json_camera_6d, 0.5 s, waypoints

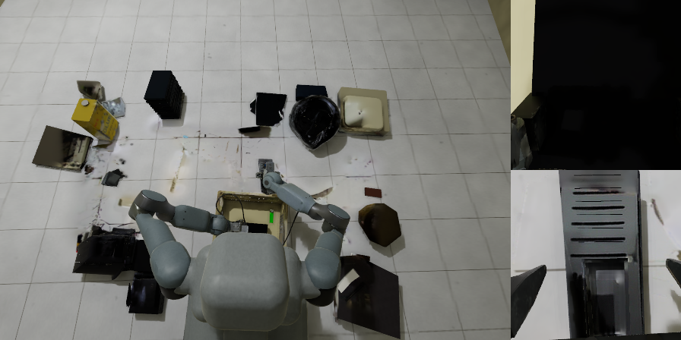R 73 20 1455, -4 -12 99, 100 -3 4, 101. L -60 370 1375, 43 33 84, -6 94 -34, 75. Camera 1464, 2 -33 -94
{"right": {"position": [0.073, 0.020, 1.455], "rotation": [-0.028, -0.992, -0.123, 0.999, -0.032, 0.036], "gripper": 0.101}, "left": {"position": [-0.060, 0.370, 1.375], "rotation": [0.903, -0.093, -0.419, -0.060, 0.939, -0.338], "gripper": 0.075}}

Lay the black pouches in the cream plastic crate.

{"right": {"position": [0.071, 0.025, 1.474], "rotation": [-0.033, -0.992, -0.119, 0.999, -0.037, 0.029], "gripper": 0.101}, "left": {"position": [-0.057, 0.372, 1.387], "rotation": [0.903, -0.089, -0.421, -0.062, 0.941, -0.332], "gripper": 0.090}}
